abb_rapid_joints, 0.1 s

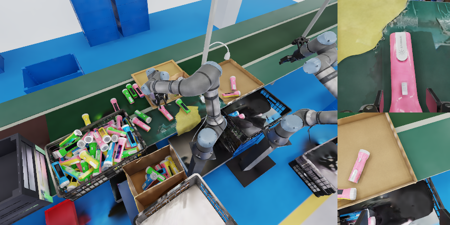R joints -72 -54 -111 -78 81 15, 378 -367 415, 47 -1 -88, 1 -100 2, 87. L joints -48 -111 -100 -87 97 193, 405 533 80, -42 -21 -88, -45 90 0, 56. Camera -461 643 1186, 58 -11 -81, -18 -98 0
T_ROB_R: MoveAbsJ [-72.1,-54.1,-111.3,-77.6,81.1,14.6], vmax, fine, tool0;
T_ROB_R: g_MoveTo 87.2;
T_ROB_L: MoveAbsJ [-47.9,-110.5,-99.7,-87.1,97.0,193.4], vmax, fine, tool0;
T_ROB_L: g_MoveTo 55.6;

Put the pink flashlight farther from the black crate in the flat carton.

T_ROB_R: g_MoveTo 87.3;
T_ROB_L: MoveAbsJ [-47.3,-110.1,-102.9,-84.1,97.2,193.8], vmax, fine, tool0;
T_ROB_L: g_MoveTo 56.1;
